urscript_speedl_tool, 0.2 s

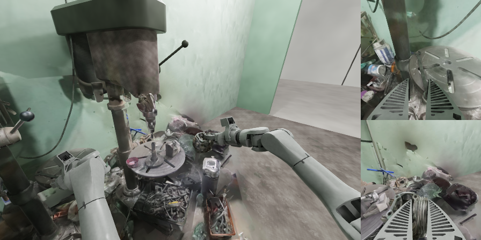R 173 439 738, -39 45 80, 90 2 42, 35. L -537 529 483, -76 56 32, 39 0 92, 45. Base. Camera 546, 1 42 91, 100 -1 0

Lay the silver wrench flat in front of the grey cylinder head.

speedl(in_tool([0.000, 0.000, 0.000, 0.00, 0.00, 0.00]), a=5) # right
rq_move(255) # right
speedl(in_tool([0.010, -0.005, -0.015, 0.01, -0.04, 0.04]), a=5) # left
rq_move(161) # left
set_base([0.000, 0.000, 0.00])
